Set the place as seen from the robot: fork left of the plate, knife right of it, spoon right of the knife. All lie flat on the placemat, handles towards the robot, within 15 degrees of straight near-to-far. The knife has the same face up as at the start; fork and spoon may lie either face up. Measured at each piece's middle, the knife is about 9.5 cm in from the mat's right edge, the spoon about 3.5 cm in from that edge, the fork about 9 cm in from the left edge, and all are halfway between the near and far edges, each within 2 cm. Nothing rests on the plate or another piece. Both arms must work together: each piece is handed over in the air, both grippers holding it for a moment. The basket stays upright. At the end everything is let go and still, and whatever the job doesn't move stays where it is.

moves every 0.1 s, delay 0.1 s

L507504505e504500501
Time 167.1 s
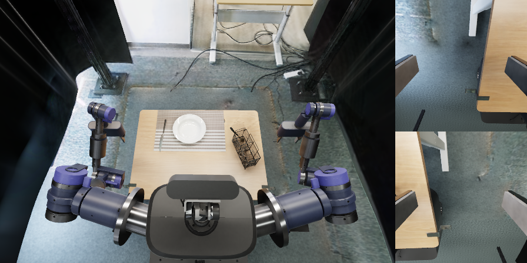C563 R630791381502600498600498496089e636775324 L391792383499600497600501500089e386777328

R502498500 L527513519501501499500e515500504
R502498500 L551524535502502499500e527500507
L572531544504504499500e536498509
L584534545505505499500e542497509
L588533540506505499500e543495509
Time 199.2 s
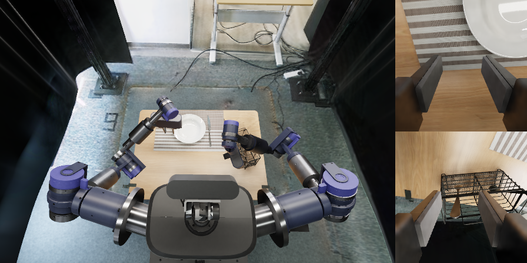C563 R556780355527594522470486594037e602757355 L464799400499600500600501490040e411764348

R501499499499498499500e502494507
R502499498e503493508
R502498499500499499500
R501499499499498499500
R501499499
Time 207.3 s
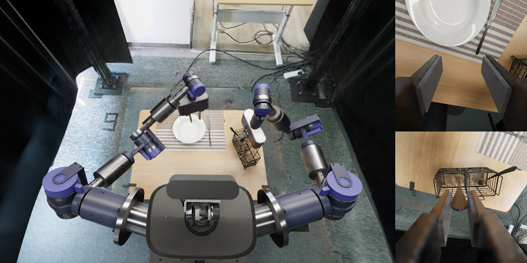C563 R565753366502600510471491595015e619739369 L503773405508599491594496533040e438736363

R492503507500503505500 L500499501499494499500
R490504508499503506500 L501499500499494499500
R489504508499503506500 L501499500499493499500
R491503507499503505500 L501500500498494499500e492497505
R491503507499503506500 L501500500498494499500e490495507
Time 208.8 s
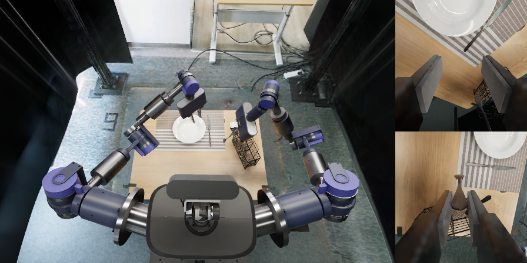C563 R549759379472595509491488599015e623751360 L504771406517598488575495566040e431734367

R491504507499503506500 L501500500499494499500e491499504
R491504507499503505500 L501500500499494499500e490497505
R490504508499503506500e496511490 L500499501499494499500
R490504508499503506500e495512489 L501499500498493499500
R491503506499503505500 L501499500498494499500
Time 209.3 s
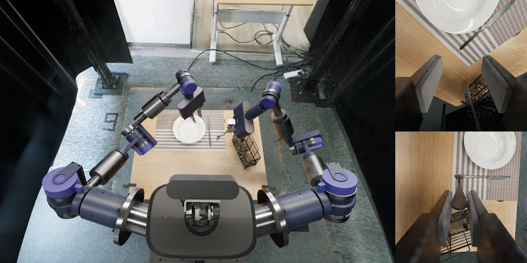C563 R544761383461592510498488599015e624756356 L505771406521597488566495575040e428735368

R491503506500503505500 L501499500499494499500
R490504508500503506500 L501499500499493499500
R489505508499503506500 L501500500498493499500e492499503
R491504507499502505500 L501500500498495499500e492498504
R491503507499502506500 L500500501499495499500
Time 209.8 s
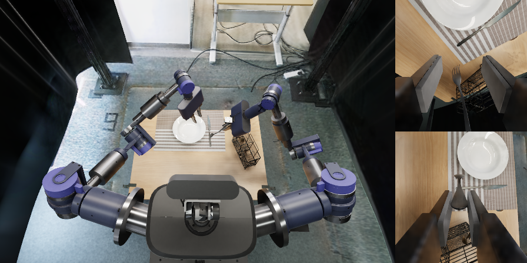C563 R538762387453587512504489599015e624760351 L506771406524596488557497582040e427736368

R490504507499503506500 L502499500499493499500
R489504507499503506500 L502499500499493499500
R490504507499503505500 L501499500499494499500
R491504507499503505500 L501499500498494499500e493500502
R490504508499503506500 L501500500498493499500e493500502
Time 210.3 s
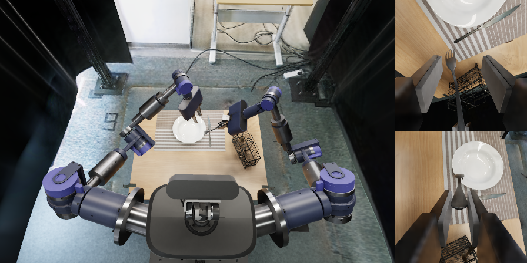C563 R533764391444582513511491599015e624764347 L507770406527596489545498589040e426737368

R490504508499503507500 L500500501499493499500
R491503506499503506500 L501499500499494499500
R491504506499503505500 L501500500499495499500
R490504507499503505500 L501500500499496499500
R491503507499502505500 L501499500499496499500
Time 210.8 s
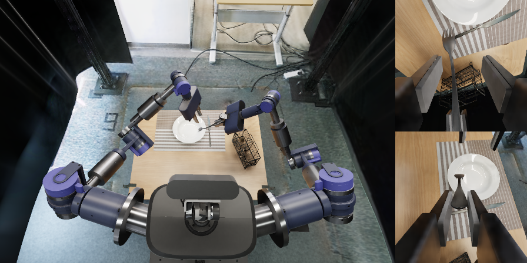C563 R528766395436575516517494598015e624768342 L507769405530595489536499593040e424738368

R492503506500502505500 L501499500499496499500
R493503505500502504500 L501500500499496499500e494498503
R494503504499502503500 L501500500499496500500e493498503
R494502505499502503500 L500500501499497500500
R495502504499501503500
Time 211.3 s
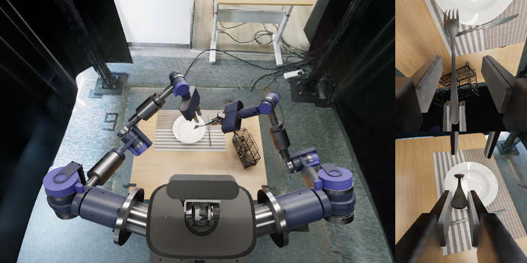C563 R524767398431570518521496598015e623770338 L507769406532594491528500596040e422738368

R496502503500501503500 L501499500
R496502503500502503500
R496502503
R496501503499501502500
R497501502
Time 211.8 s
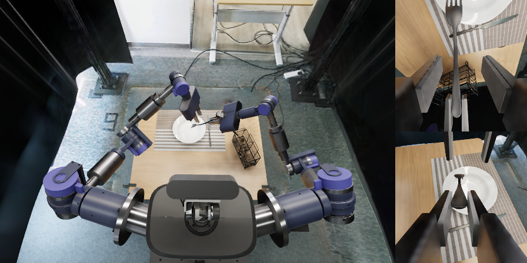C563 R522768400428567519524497597015e622772336 L508769406532594491528500596040e422738368

R497501502500501502500
R497501502 Le495497503
R498501501500501501500 L501499500e494496504
R498501501
R498501502499500501500
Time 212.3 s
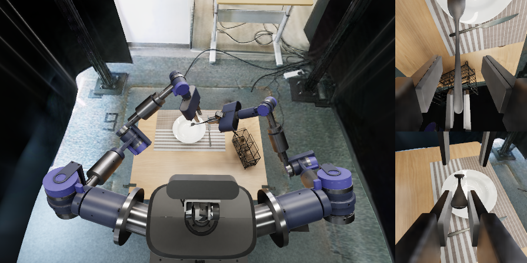C563 R520768401427565520525498597015e622773335 L508769406532594490528500596040e421737369

R498501502499500502500
R498501501
R498501501500501501500
R498500502
R498501501500501501500
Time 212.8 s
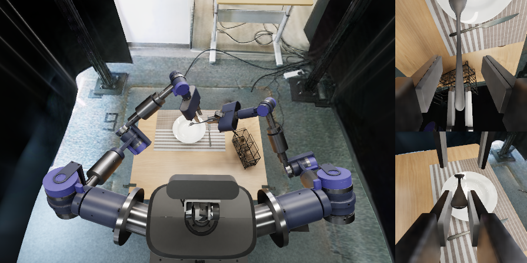C563 R519769402426564520526499597015e621773334 L508769406532594490528500596040e421737369

R498500501
R498501501499500501500
R498501502499500502500
R499501502 L501500500
hold
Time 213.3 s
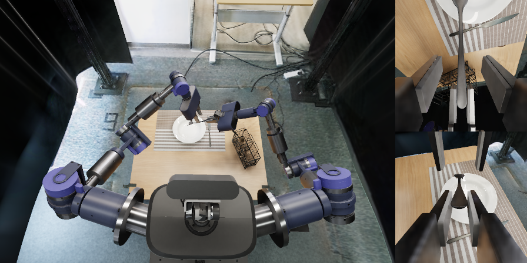C563 R519769403425562521526500596015e621774333 L508769406532594491528500596040e421737369

Le495498502
Le495498502
hold
hold
hold
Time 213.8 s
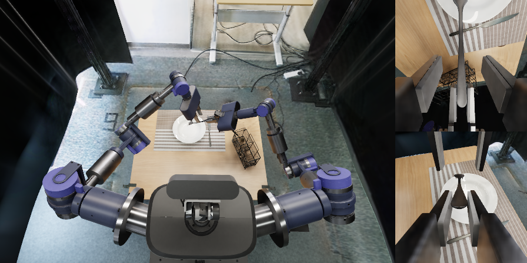C563 R518769403425562521526500596015e621774333 L508769406532594490528500596040e420736369

L501502500
L501504500
L501506499
L502507499
L502508499
L502507499
